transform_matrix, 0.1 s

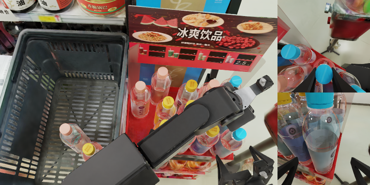R 378 -226 111, 94 1 -34, 1 -100 -1, 99. L 482 -243 213, 14 -60 -78, -97 -24 1, 28. Camera 309 70 870, 39 -10 -92, -24 -97 0
right matrix: 0.339 0.007 0.941 0.378 -0.007 -1.000 0.010 -0.226 0.941 -0.010 -0.339 0.111; gripper: 0.099
left matrix: 0.191 -0.972 0.140 0.482 -0.760 -0.236 -0.605 -0.243 0.621 0.009 -0.784 0.213; gripper: 0.028

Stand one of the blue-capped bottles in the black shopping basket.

left matrix: 0.177 -0.974 0.140 0.483 -0.746 -0.226 -0.627 -0.248 0.642 0.007 -0.767 0.230; gripper: 0.000
